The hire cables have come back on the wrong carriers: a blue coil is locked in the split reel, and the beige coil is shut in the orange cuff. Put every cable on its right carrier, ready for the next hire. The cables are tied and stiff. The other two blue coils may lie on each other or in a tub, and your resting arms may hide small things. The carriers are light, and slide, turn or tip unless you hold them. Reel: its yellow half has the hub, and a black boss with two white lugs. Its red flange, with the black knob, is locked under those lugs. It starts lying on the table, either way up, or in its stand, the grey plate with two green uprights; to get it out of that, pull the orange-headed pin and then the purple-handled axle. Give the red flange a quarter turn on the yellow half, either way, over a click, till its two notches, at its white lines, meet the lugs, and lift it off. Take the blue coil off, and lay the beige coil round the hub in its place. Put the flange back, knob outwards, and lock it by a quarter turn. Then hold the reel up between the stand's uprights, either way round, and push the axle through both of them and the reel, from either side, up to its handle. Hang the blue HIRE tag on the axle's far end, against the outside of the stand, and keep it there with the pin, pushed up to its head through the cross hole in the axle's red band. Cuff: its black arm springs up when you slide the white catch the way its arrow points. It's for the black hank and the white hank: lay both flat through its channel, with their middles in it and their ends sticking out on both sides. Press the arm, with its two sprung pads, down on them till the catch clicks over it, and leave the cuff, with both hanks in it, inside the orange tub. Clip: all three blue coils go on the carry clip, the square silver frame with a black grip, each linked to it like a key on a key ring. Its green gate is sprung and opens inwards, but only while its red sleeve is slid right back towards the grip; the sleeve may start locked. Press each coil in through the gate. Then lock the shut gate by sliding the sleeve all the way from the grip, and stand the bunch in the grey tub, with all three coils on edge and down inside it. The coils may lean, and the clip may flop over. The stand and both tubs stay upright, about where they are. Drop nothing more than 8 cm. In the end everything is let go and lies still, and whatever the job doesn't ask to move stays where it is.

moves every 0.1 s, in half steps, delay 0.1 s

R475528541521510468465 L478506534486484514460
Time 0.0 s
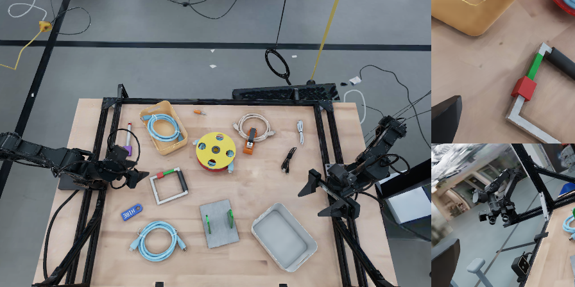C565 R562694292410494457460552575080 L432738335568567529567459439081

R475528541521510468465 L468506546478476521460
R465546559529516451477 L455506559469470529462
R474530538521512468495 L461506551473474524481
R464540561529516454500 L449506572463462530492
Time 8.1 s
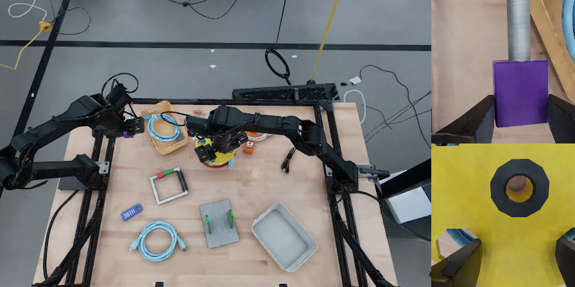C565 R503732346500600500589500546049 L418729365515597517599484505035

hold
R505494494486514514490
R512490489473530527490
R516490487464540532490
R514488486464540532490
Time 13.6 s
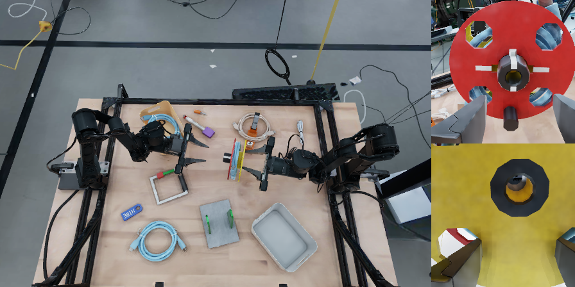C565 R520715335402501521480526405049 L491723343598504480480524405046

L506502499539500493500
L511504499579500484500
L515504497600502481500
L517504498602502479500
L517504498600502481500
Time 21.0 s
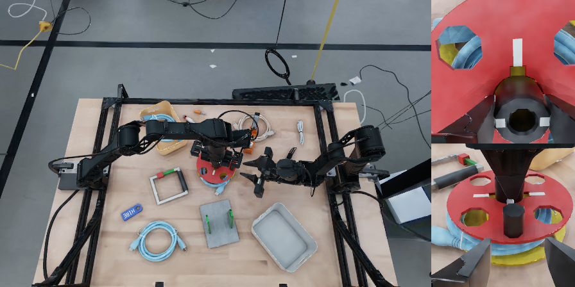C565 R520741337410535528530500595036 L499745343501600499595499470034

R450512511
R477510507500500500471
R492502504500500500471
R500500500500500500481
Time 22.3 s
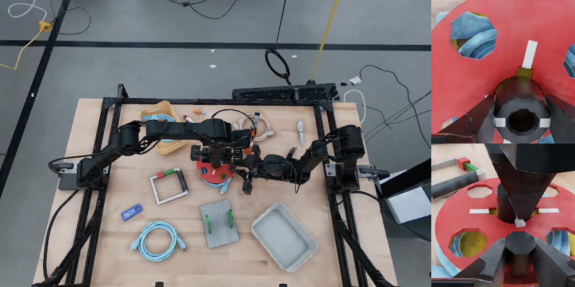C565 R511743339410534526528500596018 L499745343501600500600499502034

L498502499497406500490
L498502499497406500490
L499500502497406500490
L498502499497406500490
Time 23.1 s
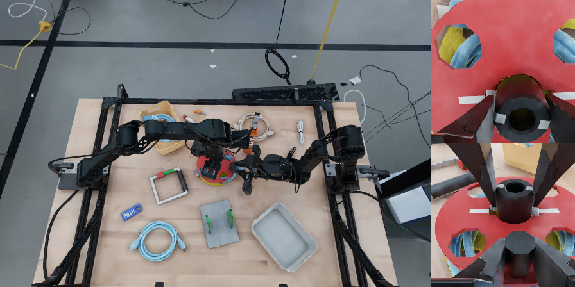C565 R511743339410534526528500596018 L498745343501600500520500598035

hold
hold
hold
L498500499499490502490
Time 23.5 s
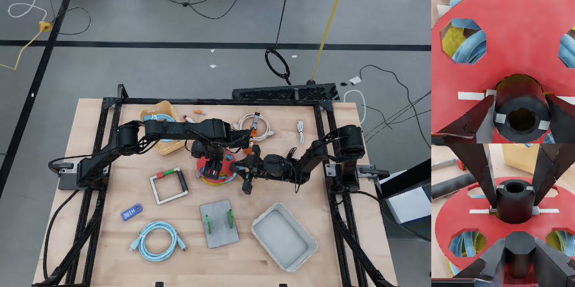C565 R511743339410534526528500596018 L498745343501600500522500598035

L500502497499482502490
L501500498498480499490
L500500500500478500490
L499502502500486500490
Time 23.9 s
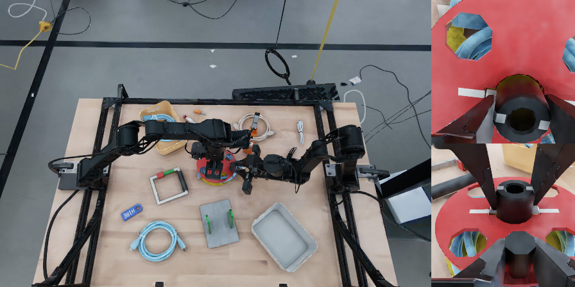C565 R511743339410534526528500596018 L498745343501600500512500599035

L500500500
hold
hold
hold
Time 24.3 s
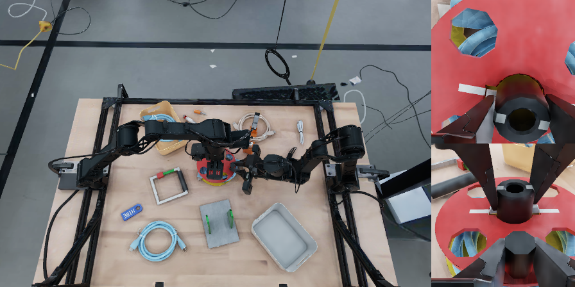C565 R511743339410534526528500596018 L498745343501600500507500600035

L500502500500500500514
L498502499500500500514
L500500500500500500512
L498500496
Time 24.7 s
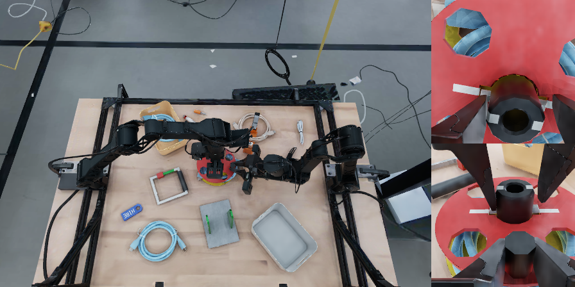C565 R511743339410534526528500596018 L498745344501600501507499600046

hold
hold
hold
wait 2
L500462500
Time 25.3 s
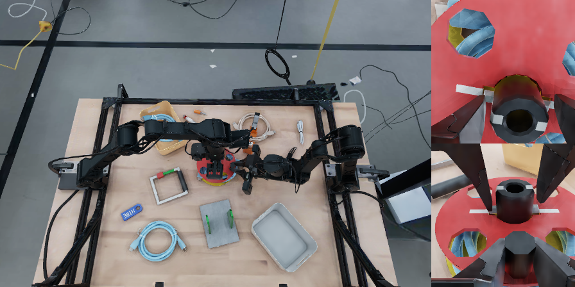C565 R511743339410534526528500596018 L498745344501600500507500600048

L500422500501500496500
R500484500 L500398500502500491500
R502470501 L499396502502500488500
R502452501 L502436501501500493500
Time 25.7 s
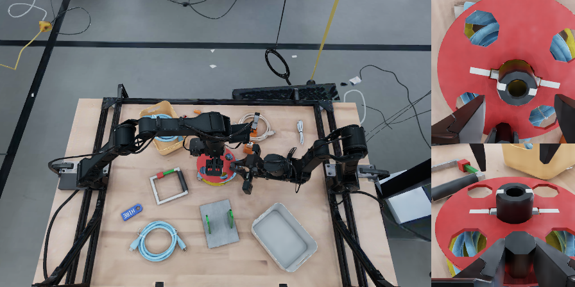C565 R511740339410534526528500596018 L498729343504600501507499600048

R499442502 L500474503
R536456490 L502496501
R576474479 L502494501
R605490469498500499490 L502494501
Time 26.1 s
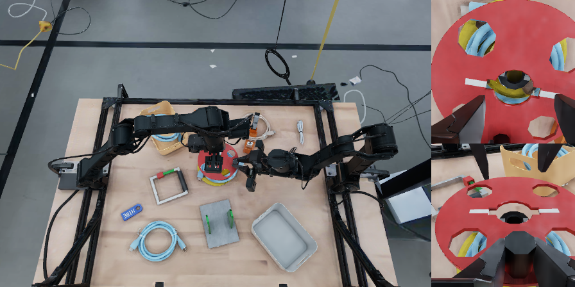C565 R516732338409534525527500596018 L498726343504600501507499600048

R609492467498500496490 L503494503
R613504465495502478490 L502496501
R616510465489502463490
R616536465486502447490
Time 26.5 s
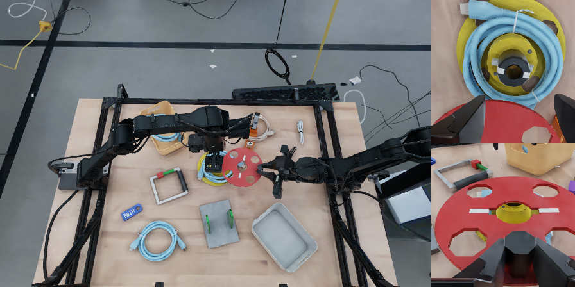C565 R538730331413542525527500596018 L498726343505600501507499600048

R610542465486502450490
R563526479493502471490
R522508495498502490490
hold
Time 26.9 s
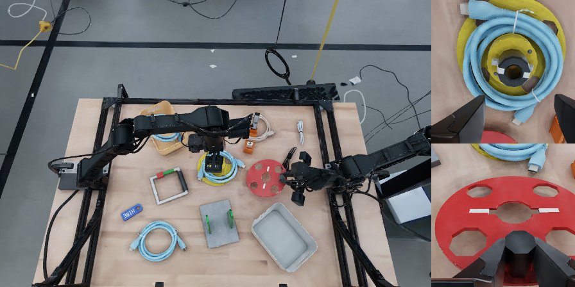C565 R555737326428566522529499596018 L498726343505600501507499600048

hold
hold
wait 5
L516516531495530481486
L534530560489558463486
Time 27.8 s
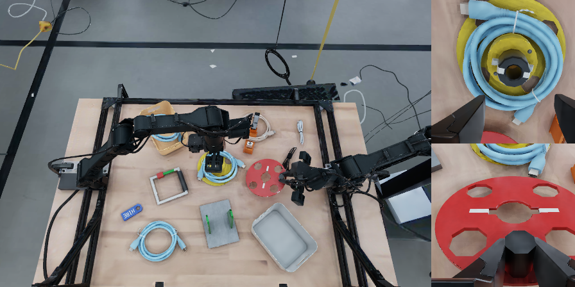C565 R555736326428566522529500596018 L499726344507600500510499600046

L539566570489566460491
L536592557490558464500
L527598527494536479500
L528594507498518490500
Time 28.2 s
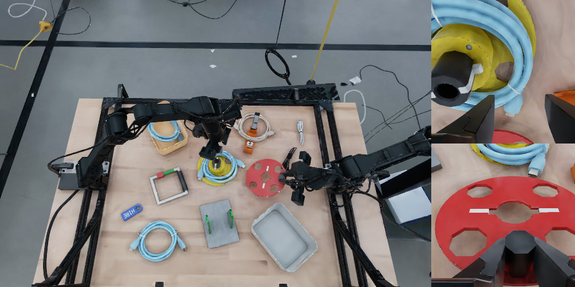C565 R555736326428566522529499596018 L507743357531594483551499586035

L523572493
L516556490
L509528495500500500473
L503510497500500500473
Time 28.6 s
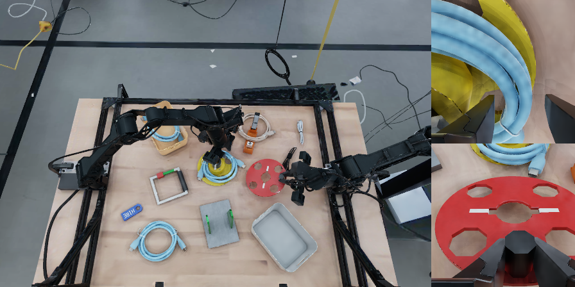C565 R555736326428566522529499596018 L510753355530594482553499585030

L500500503500498500483
L499502502500498500493
L499502502500500500494
L499500502500500500494
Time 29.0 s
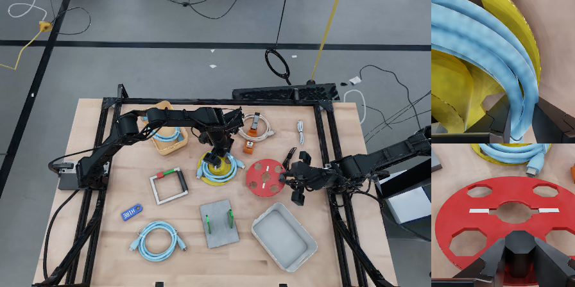C565 R555736326428566522529499596018 L510754355530594482552499585014

L498456499
L498414499
L487394494
L473404489500502500490
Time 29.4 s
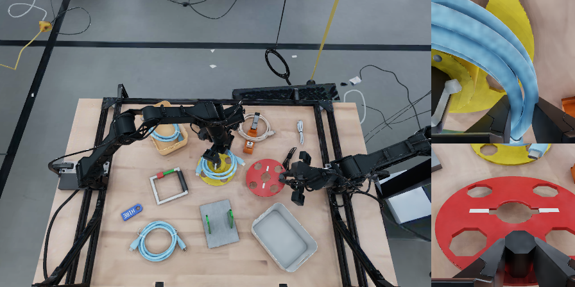C565 R555736326428566522529499596018 L509743355530594482552500585014

L437438467500508500490
L401466444500514500490
L390494419499518502490
L398500407499520502490
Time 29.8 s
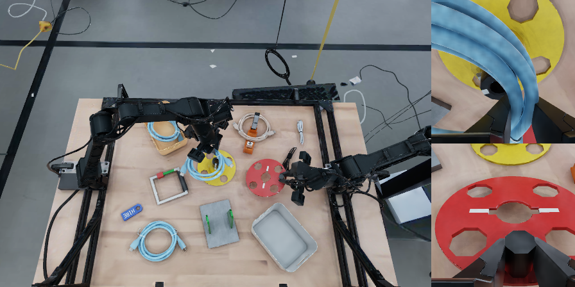C565 R555736326428566522529499596018 L493732345528594480558500581014

L410506394500522500490
L415512388500522500490
L420512382500524500490
L422514383500522500490
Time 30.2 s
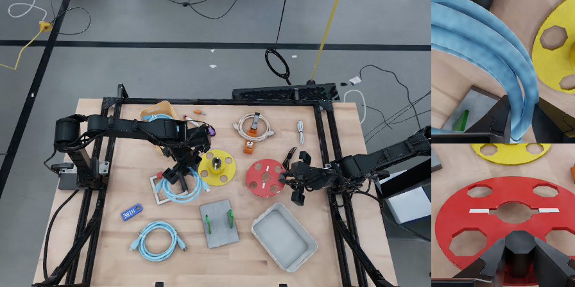C565 R555736326428566522529499596018 L475733322524594475571500571014

L424516384500524500490
L425516383500524500490
L437520377500524500490
L449524375500524500490
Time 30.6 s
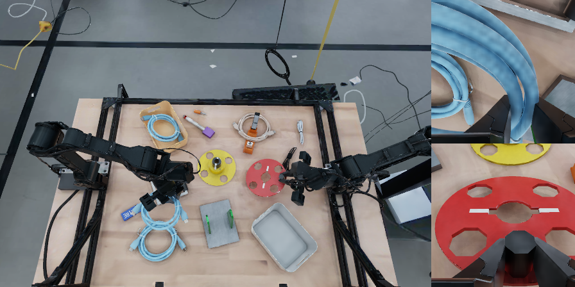C565 R555736326428566522529499596018 L462736302521594472580500560014

L487542389500520500490
L514558406499518502490
L520562449500508500490
L508556483
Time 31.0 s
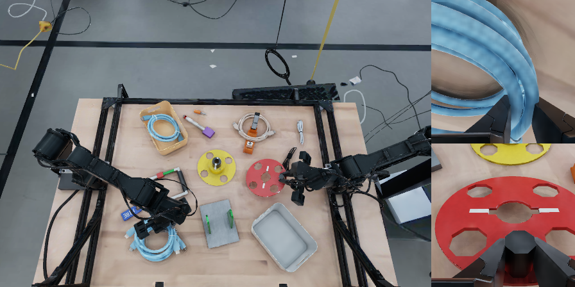C565 R555736326428566522529499596018 L461746280516594469588500547014

L502532501
L499512502
hold
hold
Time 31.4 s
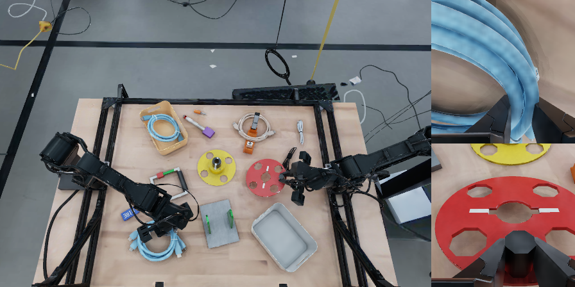C565 R555736326428566522529499596018 L461750280517594470588500548014

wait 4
L498500499500500500523
L498500499500502500523
L500500500498500499518
hold
hold
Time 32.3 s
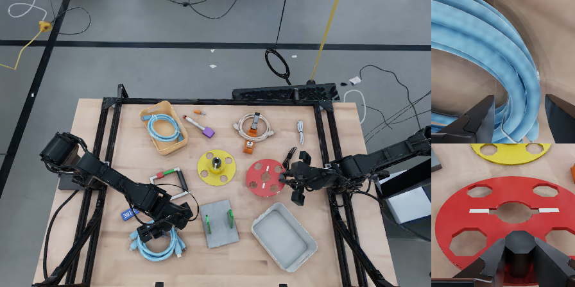C565 R555736326428566522529499596018 L460751281517594470588500548036

hold
hold
L496458517501502498500
L491418537503504500500
L518426573515516494500
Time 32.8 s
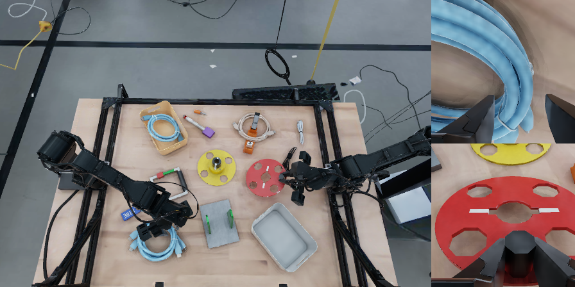C565 R555736326428566522529499596018 L460743284517594470588499547036

L541458602525526492500
L558474616531532487500
L560480617531532487500
L563482620531534487495
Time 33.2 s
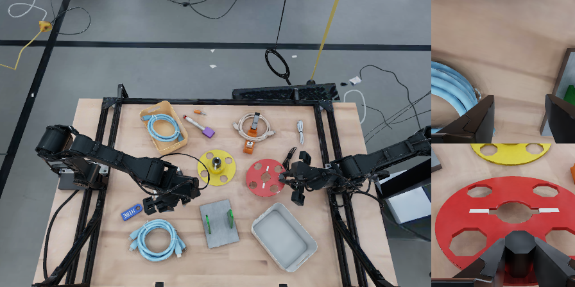C565 R555736326428566522529499596018 L470736305519597483595486528036

L564484621533532488495
L563486620533534488500
L563488620533534488500
L563490620533534488500
